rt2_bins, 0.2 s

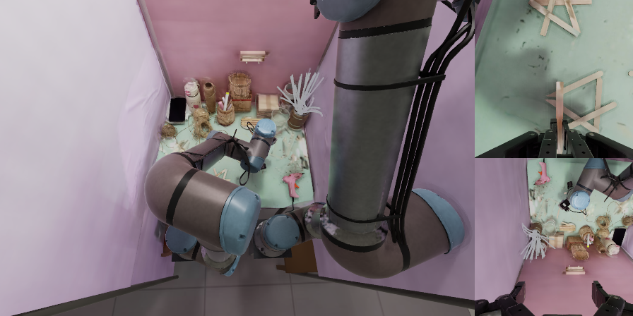R 384 -233 724, 48 0 -88, 1 100 1, 88. L 339 -130 50, 0 0 -100, 96 27 0, 9. Camera -91 3 999, 44 -4 -90, -3 -100 2

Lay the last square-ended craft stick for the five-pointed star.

0 128 128 128 128 128 128 0 118 167 128 128 128 75 231
